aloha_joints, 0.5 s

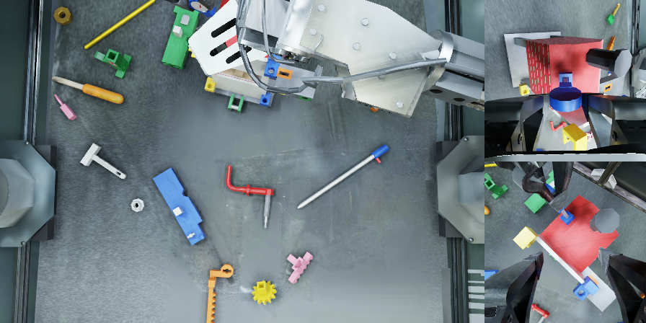R joints -16 17 -23 -20 76 44, 217 5 272, 42 24 -88, 51 -86 1, 59. L joints 47 15 -10 -32 72 -20, 271 64 230, -19 -54 -82, -24 -79 57, 31. Camera 2 -2 719, 8 1 -100, -1 -100 -1
[0.817, 0.256, -0.172, -0.564, 1.257, -0.343, 0.51, -0.275, 0.296, -0.407, -0.348, 1.319, 0.767, 0.98]

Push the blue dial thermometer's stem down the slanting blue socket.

[0.805, 0.266, -0.165, -0.565, 1.237, -0.350, 0.00, -0.275, 0.296, -0.407, -0.348, 1.320, 0.767, 0.99]
